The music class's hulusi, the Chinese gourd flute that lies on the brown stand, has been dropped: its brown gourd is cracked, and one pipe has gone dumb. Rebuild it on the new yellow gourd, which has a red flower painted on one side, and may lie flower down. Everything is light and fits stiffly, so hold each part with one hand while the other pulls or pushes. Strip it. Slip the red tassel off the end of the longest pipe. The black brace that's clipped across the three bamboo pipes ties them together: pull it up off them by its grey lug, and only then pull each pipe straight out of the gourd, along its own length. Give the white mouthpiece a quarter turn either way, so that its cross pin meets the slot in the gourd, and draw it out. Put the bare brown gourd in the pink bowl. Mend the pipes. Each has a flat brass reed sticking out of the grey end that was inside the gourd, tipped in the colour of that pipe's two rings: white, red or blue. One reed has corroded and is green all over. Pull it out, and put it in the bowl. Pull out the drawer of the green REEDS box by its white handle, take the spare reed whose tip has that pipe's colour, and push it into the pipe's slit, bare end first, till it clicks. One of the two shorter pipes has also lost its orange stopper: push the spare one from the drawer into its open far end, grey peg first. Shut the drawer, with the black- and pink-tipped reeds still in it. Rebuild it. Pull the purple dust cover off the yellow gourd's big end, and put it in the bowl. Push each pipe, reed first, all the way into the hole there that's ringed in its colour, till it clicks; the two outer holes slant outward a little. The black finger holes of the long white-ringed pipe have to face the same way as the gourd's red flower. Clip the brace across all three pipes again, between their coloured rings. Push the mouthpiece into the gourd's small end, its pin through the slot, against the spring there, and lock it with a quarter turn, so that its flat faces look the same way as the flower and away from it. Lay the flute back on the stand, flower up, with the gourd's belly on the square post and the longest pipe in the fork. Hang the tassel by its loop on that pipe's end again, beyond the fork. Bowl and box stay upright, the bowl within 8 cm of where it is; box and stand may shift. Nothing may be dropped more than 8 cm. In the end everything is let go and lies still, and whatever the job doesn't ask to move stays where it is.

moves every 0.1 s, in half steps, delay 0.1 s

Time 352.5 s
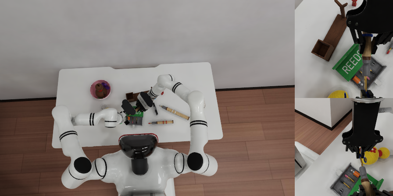C573 R480789323450583474439488579016e553699309 L462793311509597523561513422005e402704292

R495498493 L495500491
L491502491
L489504491
R504502504 L487504489
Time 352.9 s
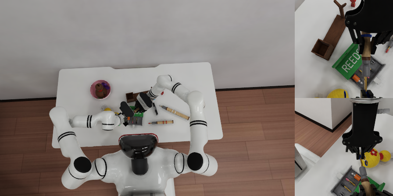C573 R479788321450582472439489578016e553699309 L461793309511596524560513421005e399705290

R504502504 L489504487
R504500504 L498502496
R504500504 L508500503
R504500502 L508500503
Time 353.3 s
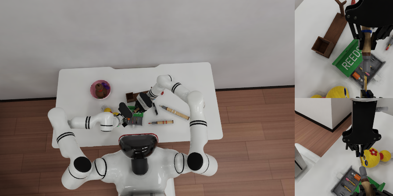C573 R479788321450582473439489578016e553699309 L460793308510596524560513421005e398705289

R502500502 L504500498
hold
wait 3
L502502498
L504502498
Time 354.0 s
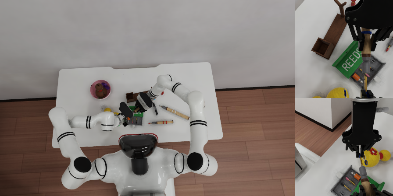C573 R479788321450582473439489578016e553699309 L461793309511596524560513421005e399705290

L508500503
L509498509
L511496509
L511496511
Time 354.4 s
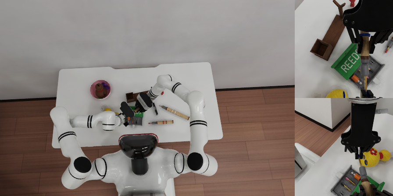C573 R479788322450582473439489578016e553699309 L462793309510597524560513421005e400705290

L513496509
L515496509498498500495
L510496505
L509496507
